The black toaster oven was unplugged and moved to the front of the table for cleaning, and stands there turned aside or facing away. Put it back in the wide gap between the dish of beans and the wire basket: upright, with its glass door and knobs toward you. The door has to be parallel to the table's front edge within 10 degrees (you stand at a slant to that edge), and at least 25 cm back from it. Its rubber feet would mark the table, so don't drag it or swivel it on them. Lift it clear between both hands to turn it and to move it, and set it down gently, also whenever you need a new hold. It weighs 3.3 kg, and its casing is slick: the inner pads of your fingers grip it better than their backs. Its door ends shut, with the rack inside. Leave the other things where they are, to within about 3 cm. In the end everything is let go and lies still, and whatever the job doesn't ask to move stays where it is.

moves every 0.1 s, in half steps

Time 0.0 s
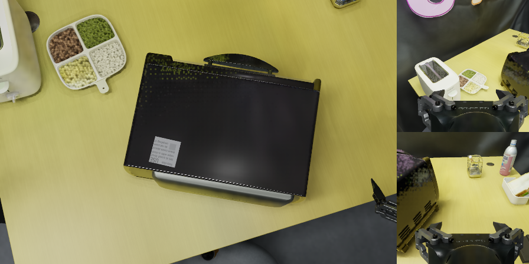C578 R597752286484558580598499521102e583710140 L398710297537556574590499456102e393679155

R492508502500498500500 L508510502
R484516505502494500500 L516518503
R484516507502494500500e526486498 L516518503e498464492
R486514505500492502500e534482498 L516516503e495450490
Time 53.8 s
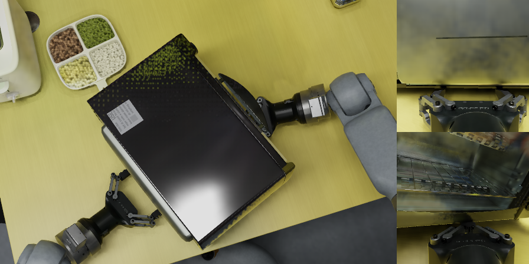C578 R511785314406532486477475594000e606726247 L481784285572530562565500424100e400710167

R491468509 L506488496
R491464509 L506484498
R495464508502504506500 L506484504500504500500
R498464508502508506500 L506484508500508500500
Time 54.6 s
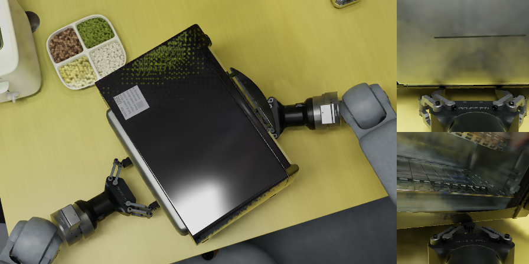C578 R516780316405531500491475596000e615723238 L483780290581530551554500416100e394711177

R510480499502516504500 L507502520500518500500
R510480499504516504500 L507500522500518500500
R512482497504520504500 L507500524500522500500
R512482493502518504500 L505498524500520500500
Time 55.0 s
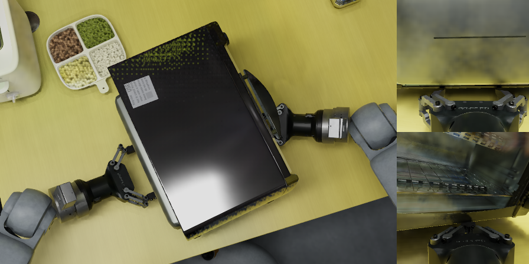C578 R520780316406531513505475597000e621722229 L484780294587530539541501409100e391715189

R507482490502520504500 L504500526500522498500
R507480490504524504500 L504504526498526498500
R501478488504516504500 L499502524500518498500
R497478484504514504500e509498449 L499498524500516498500
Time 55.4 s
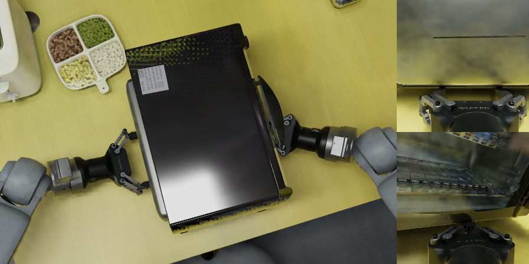C578 R524780314409532528520475595000e626720218 L485780298592530525526501403100e391719201

R499476488504522504500e510496439 L501502522498522498500
R497478486504520504500 L501502524498522498500
R493482482504514504500 L499504522498518498500
R489484489506510504500 L501510514498512498500
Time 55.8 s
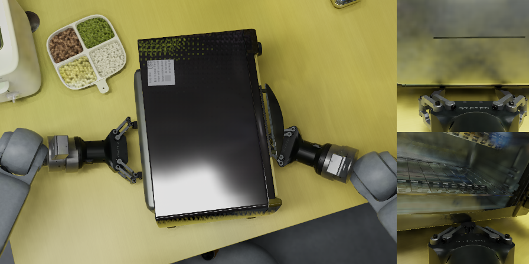C578 R525781312415532541534475591000e627719209 L484781302595531510510501401101e392722213

R492484493506508504500 L505510512498506498500
R492486498504502504500 L506510508
R490488501504498504500 L506510504
R490488505506498504500 L506508502
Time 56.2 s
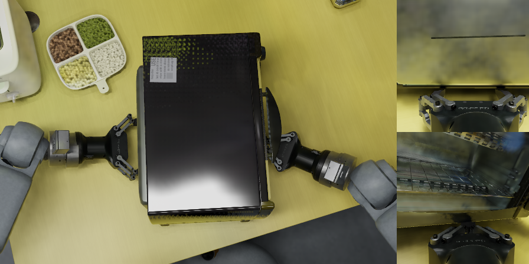C578 R525783310416532543536475590000e627719207 L484783303595531508508501400100e393723216

R490486507506498504500 L506508500
R490486507506498504500 L506506500
R492486506506498504500 L506506500
R492486506506498504500 L506506500
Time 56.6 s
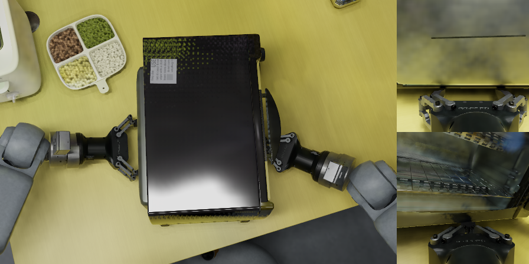C578 R525784310416532543536475590000e626720207 L484785303595531508508501400100e394723217

R490486507506498504500 L506506500e499498510
R490488507506498504500 L506508500e497498510
R488486507506498504500 L504506500
R488484507506498504500 L504504502
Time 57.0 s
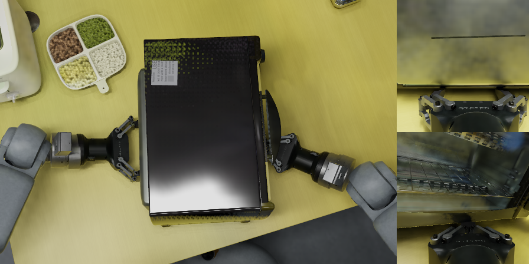C578 R525786310416533543536475590000e626720207 L484786303595531508508501400100e393723218

R490482507506498504500 L504504502
R492484506506498504500 L504506502
R494488506506498504500 L504506502
R496492506506498502500 L504504502
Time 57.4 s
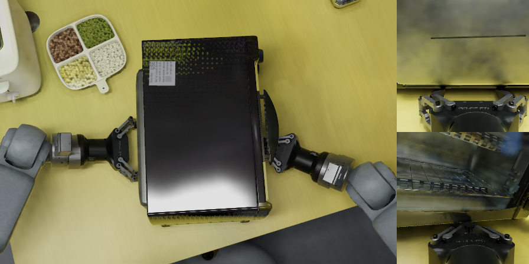C578 R525786310415531543536475590000e626721207 L484787303595531508508501400100e394723218

R498494506 L502502502
R500498504
R500502504
R502504504 L502502502e496496508
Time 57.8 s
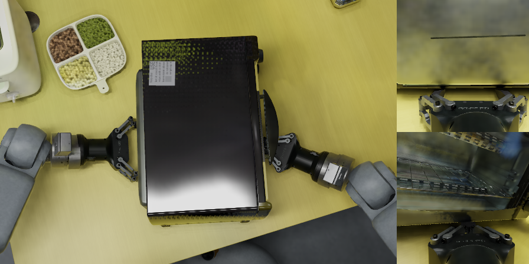C578 R525786311415530543536474590000e625721207 L484787303595530508508501400100e394723218

R504508502 L500502502e496496508
R506510500
R508514500 L498502502
R508512500 L498502502
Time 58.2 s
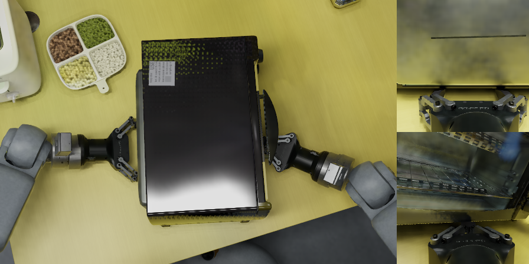C578 R525786311415529543536474589000e625722207 L484788303595530508508501400100e393723219

R508512500 L498502502
R508512498e496504494 L498502502
R508512498e496504494 L498502502
R508512498 L498502502
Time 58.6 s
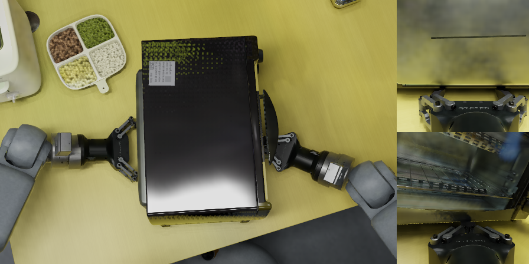C578 R525786311415529543536473589000e624722207 L484788303595530508508501400100e393723219

R506512498 L498502502
R506512498 L498502502
R506512498 L498502502
R506510498 L498502502
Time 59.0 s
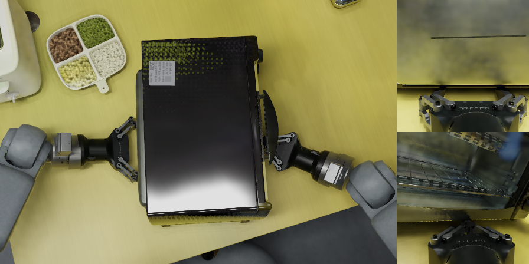C578 R525787311415529543536473589000e624722207 L484788303595530508508501400100e393723219

R502506498 L498502502
R502504498 L498502502
R500502498 L498502502
L498502502
L498502502
L498502502
L498502502
R508500500 L486502501
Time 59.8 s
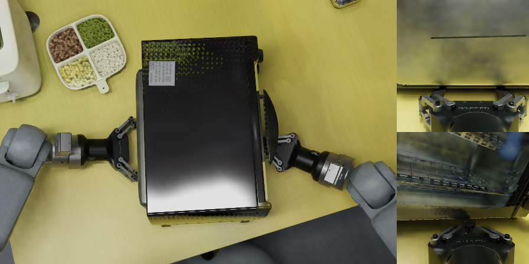C578 R526787311415530543536473589000e624722207 L484787303595530508508501400100e393723219

R514498499 L476500499
R520496497 L466500500
R518496495 L460504502
R514496493 L460504502
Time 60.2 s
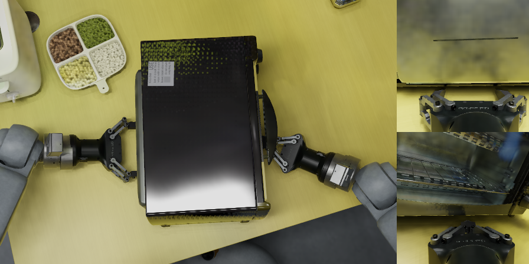C578 R529787310415530543536473589000e625721206 L481787302595529507507501400099e392721219

R512494493 L460504502
R514494493 L460506498
R514494493 L458510497
R514494493 L458514495496498502500e480478505
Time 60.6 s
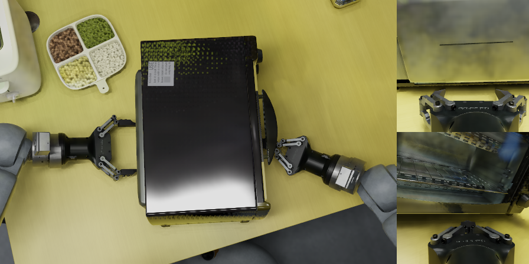C578 R531786309415530543536473589000e627719205 L475784303596528508507503400099e390720218

R514492499 L459512488494496504500e474472500
R516490505 L459512484494496506500
R519488509 L465508478494496506500
R517490509 L469510482496496506500
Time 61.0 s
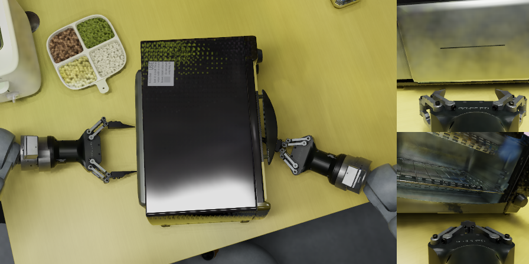C578 R534785309415530543536473590000e628717205 L470781301596527510509504400099e385714216

R519488511496496502500 L467512482500490508493
R521486513494490504500 L467512480505486510493
R525488518496490502500 L468514472505486510495
R523492515492488500514 L472512476509480509467
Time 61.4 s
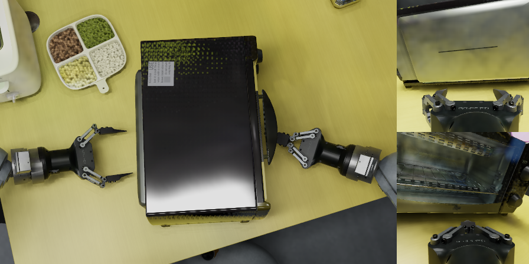C578 R537782310411530535530478593001e629717209 L466779300593529522519512403089e381708209

R517494511490486503507 L474518476511476511468
R513494513494490502505e489510525 L482518475505484510477
R507498510492488502516e486514529 L485518477507482510462
R507496510490484503518 L479520483513472511467e517490417
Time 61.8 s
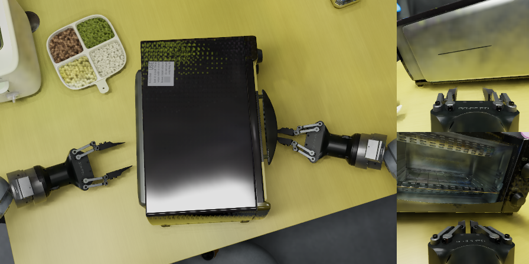C578 R539782311407530524520485597015e627718215 L464779298587530538532524408044e379702197

R507496516494490500513 L487524477504482508477e520504433
R505500512492490500534 L489520481502480508472
R500500504488484503531 L481520489511474513477
R503498510494490500522 L491524477502482508485
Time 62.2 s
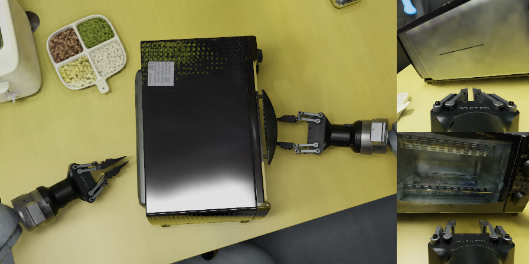C578 R540781312405530513511492599050e625720223 L464779295580529553543533416009e384702183

R501500510496492500540 L491522483502484506489
R498504502492486500536 L485524491507478512493e542512437
R496502508492488500525 L493528478503478510500e550512431
R497500510494492500521 L491522485502482508500
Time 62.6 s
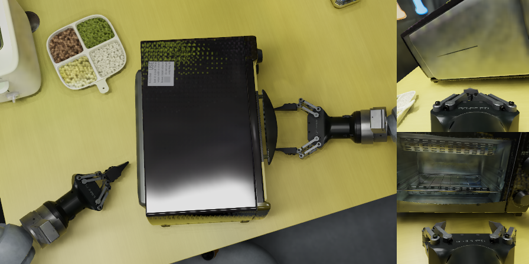C578 R540781312405530504503496600087e622721229 L464779294572528563551539424000e391704173

R496502504494492500515 L491524485502484508500
R494502504494490500510e494488540 L493528482500484508500
R496502506498494500500e502484534 L491526485498488506500
R498504504500496500500 L493524484496492506500
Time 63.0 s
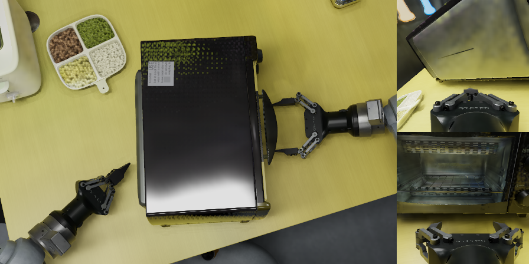C578 R538782312405530498497499600101e621719236 L465778294566526571557544431000e397705166

R500504504 L493528484494494506500
R496502506498498500500 L495526484494494504500
R496500504e503486522 L495526484496496504500
R496500504500496500500e505484524 L497528482496496504500
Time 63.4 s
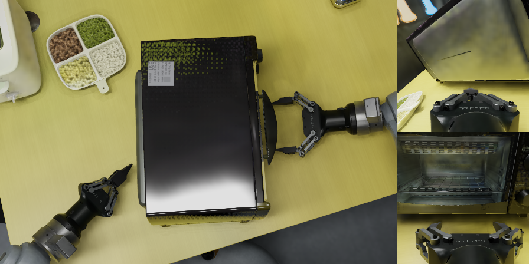C578 R538782313404529496496501600101e621719238 L466777293563526573558546433000e399705164

R502504502 L493530484494496504500
R502500504 L491530485492496504500
L487528487494498504500
L487528487494498504500
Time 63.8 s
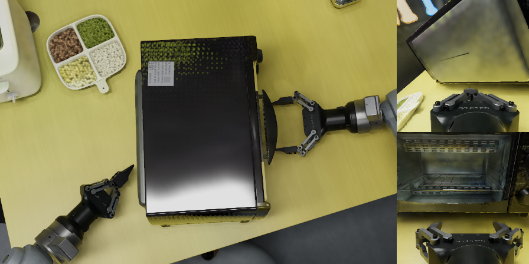C578 R538783313405530495495501600101e621718240 L467777292563525573559546434000e400705163

L485532489492498506500
L485532489492498506500
L491520491
L496512492
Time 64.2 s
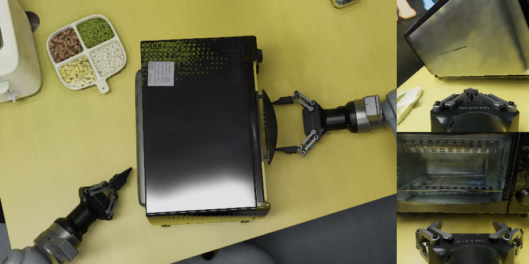C578 R538783313405530495495500600101e621718240 L465780291562529573558546433000e400705163

L498508496
L498504498
hold
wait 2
R488504501 L506504508
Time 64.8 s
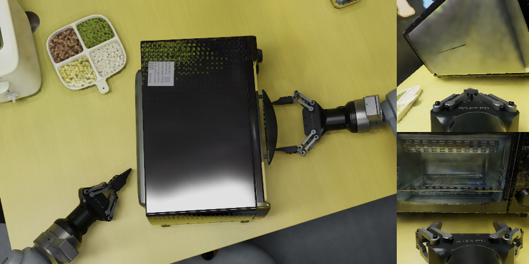C578 R538782313405530495495500600101e621718240 L465781291562529573558545433000e400705163

R478508499 L513508515
R472512498 L515512521
R472516498 L515516519
R472520496 L513518517
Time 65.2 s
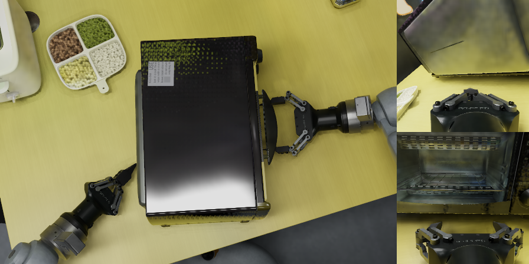C578 R533785313405530495495500600101e619719241 L468784294562530573558546432000e401709166

R482514497e497496510 L509512511
R482510495e501494510 L511506513
R480508497 L515504517
R476506497 L517502519
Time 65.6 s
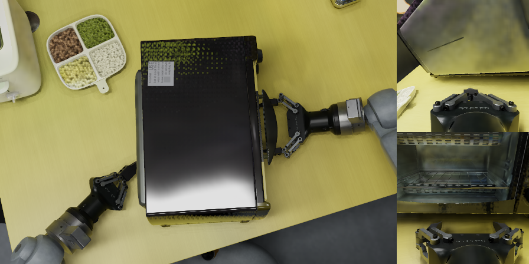C578 R529787313405530495495500600101e618719242 L470785297562530573558546432000e402712168

R476504499 L513502515
R478502497 L513502515
R480502497 L513500515
R480502495 L513498513
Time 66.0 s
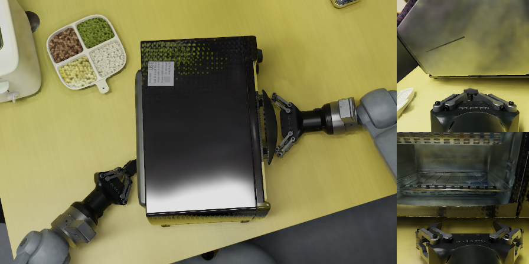C578 R526787313405530495495500600101e617719243 L472786300562530573558546432000e403714169

R480502495 L513498511
R486502497 L511498509
R486500497 L509498509
R486502497e502494508 L509498509
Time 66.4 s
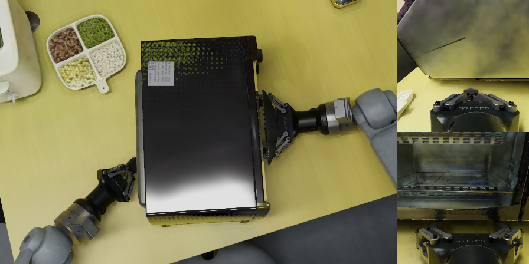C578 R523787313405530495495500600101e617720243 L474786302562530573558546432000e404716170

R486502495e502494508 L509498509
R490502497 L509498509
R492498500 L506498508
R490498501 L508498505
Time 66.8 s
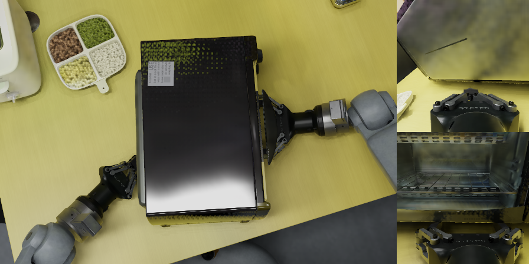C578 R521787312405530495495500600101e617719244 L475786303562530573558546432000e404717171

R488500501 L508500507
R490500499 L508498507
R490496499 L506496506
R490492501 L506494502
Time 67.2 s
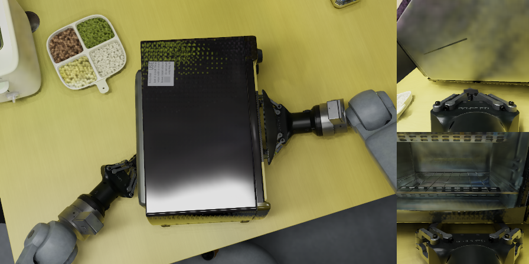C578 R521788312405530495495501600101e617719244 L475786304561530573558546432000e405718172

R490490501 L506490502
R490488501 L508488502
R488484501 L508484502
R486482501 L510482501
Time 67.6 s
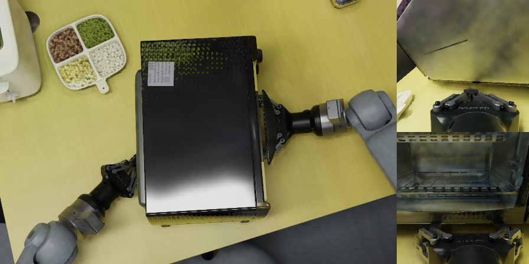C578 R520788312405531495495501600101e617719244 L475786304561531573558545432000e405718171

R486482501 L512482503
R486482501 L512482503
R486482501 L512482503
R486482501 L512482503
R486482501 L512482503
R486482501 L512482503
R486484501 L510484503
R486484503 L510484503
R486484503 L510484503
R486484501 L510484503
R486484501 L510484503
R486484503 L510484503
R486484503 L510484503
R486484501 L510484503
R486484503 L510484503
R486484503 L510484503
R484476505 L510478505
